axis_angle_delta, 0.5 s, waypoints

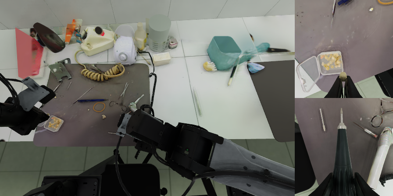R 199 90 87, 16 45 -88, 95 -31 2, 25. L 244 406 127, 12 -2 -99, -49 -87 -4, 6. Camera 177 66 534, 31 -2 -95, -1 -100 1

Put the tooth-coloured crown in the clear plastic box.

right position: -0.4 4.7 -2.3; rotation: -0.41 0.19 0.89 11.5; gripper: 0.0
left position: -1.6 3.5 -4.9; rotation: 0.99 0.08 -0.12 7.7; gripper: 0.2
